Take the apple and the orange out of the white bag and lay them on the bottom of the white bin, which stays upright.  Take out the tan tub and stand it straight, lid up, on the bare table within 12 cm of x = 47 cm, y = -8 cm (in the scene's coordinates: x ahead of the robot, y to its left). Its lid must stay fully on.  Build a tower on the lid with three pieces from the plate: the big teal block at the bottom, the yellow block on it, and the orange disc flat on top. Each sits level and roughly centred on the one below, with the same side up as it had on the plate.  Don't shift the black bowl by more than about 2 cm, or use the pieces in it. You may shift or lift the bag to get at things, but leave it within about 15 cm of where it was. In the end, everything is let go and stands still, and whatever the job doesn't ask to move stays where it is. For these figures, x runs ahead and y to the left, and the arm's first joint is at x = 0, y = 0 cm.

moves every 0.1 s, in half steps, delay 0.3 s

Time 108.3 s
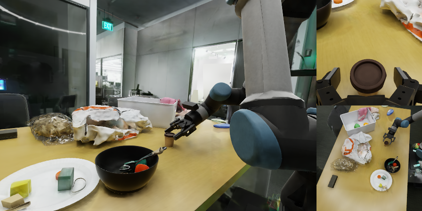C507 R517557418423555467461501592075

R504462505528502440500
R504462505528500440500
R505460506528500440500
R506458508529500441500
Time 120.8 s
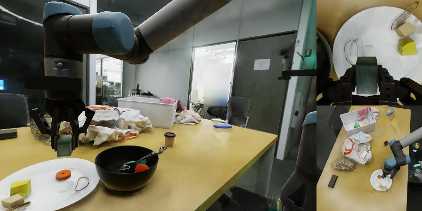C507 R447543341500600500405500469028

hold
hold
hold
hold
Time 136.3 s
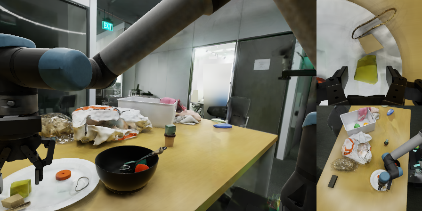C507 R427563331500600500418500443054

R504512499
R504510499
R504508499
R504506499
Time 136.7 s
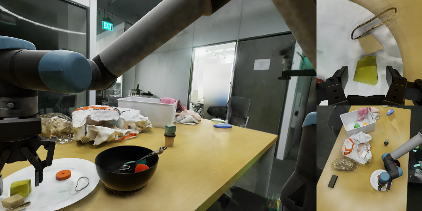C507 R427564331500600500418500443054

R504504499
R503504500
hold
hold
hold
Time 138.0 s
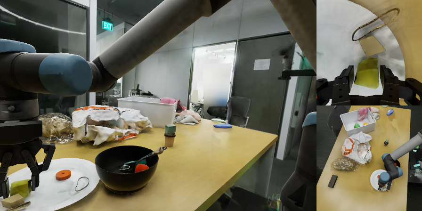C507 R428565330500600500418500443036

R500498500498500501466
hold
hold
hold
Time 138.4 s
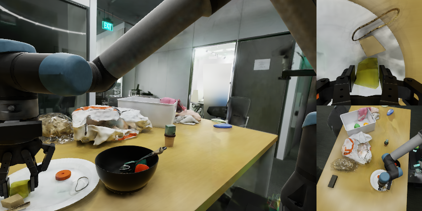C507 R428565330500600500418500443034

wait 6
R503464508
R514398519
R522366523
R520380520
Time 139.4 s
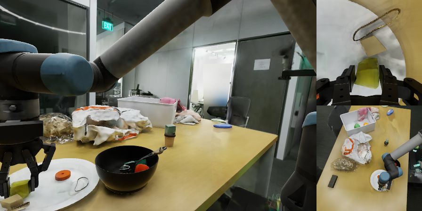C507 R428565330500600499418500443034

R513412515
R507448510
R501472504
R500484503
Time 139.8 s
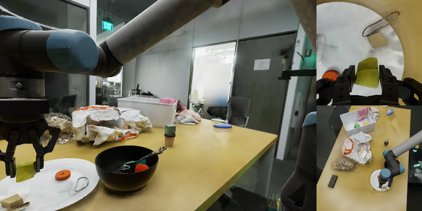C507 R430553333500600499418500443034

R497490502
R496494501
R497498500
hold
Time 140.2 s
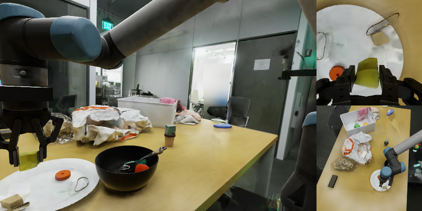C507 R431548333500600499418500443034

hold
hold
R505500514
R519494553500502500490
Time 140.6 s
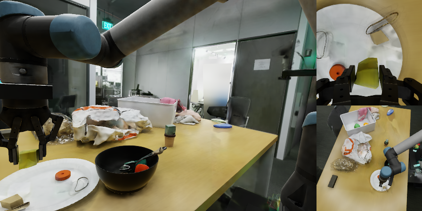C507 R431547333500600500418500443034

R544484611502504499490
R579474678502508499490
R621464739502510499490
R608470701500510500490
R643466728500512500490
R614476665499508498490
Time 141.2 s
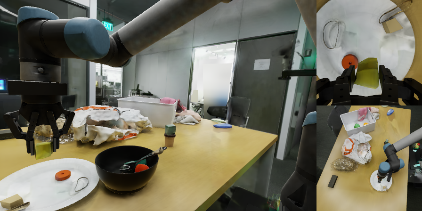C507 R435545345500600500417500444034

R653472695499510498490
R697470715499512498490
R669478673499510498490
R709476684499512498490
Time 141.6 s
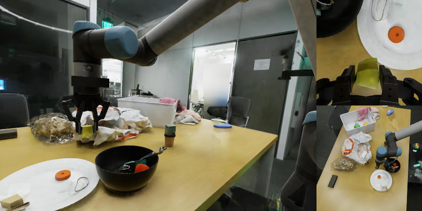C507 R451541374500600500415500448034

R659486629500510500490
R693484634500510500490
R718486631500512500490
R678490600499510498490
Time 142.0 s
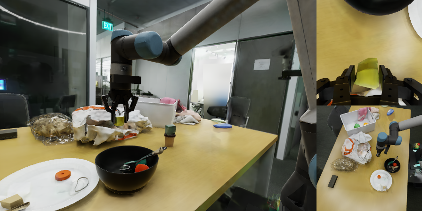C507 R470537394500600500413500452034

R692492592499510498490
R684494575497510500490
R672496562497508500490
R642498545498508501490
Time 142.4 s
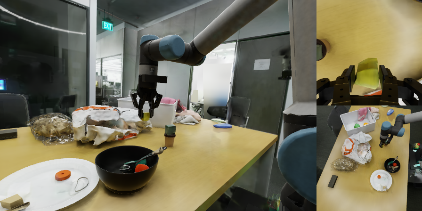C507 R495535412500600501410500456034

R596502526
R558504512
R532504504
R516504498
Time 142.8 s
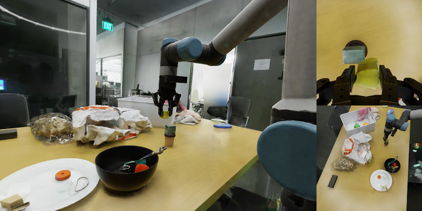C507 R512534419500600500409500459034

R508504497
R505504496
R500504497
hold
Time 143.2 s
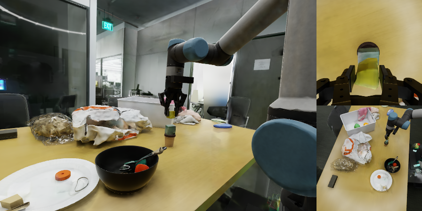C507 R518534420500600500408500460034

hold
hold
hold
R497506500
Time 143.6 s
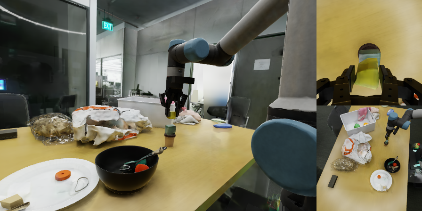C507 R518534420499600500408500460034

R498510501499498498490
R498514501
R500516500
R500516500500496500490
R500516500
R500516500
R500514500
R500514500
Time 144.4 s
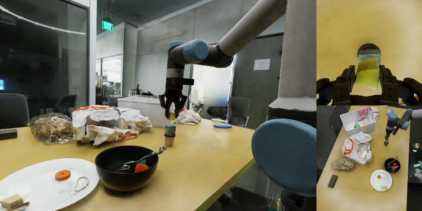C507 R518536420500600500409500459034

R500512500
R502512499
R502512499499498498490
R502512499
